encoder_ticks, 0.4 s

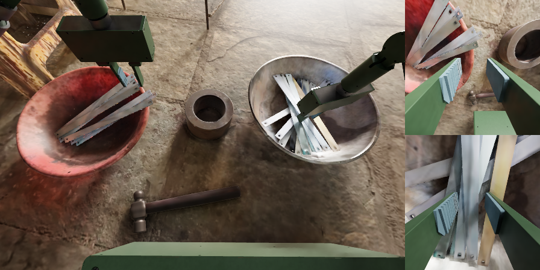R joints 138 -79 -110 -78 25 114 3, 529 -262 82, 11 3 -99, 30 -96 0, 40. L joints -145 -75 143 -93 -53 113 -59, 547 255 224, 2 0 -100, 0 -100 0, 36. Camera 226 71 579, 43 1 -90, 1 -100 0
3618,1144,794,1157,2335,3342,2081,40,394,1193,3680,993,1440,3330,1381,36

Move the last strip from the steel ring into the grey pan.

3642,1142,800,1140,2342,3384,2089,39,394,1193,3680,993,1440,3330,1381,36
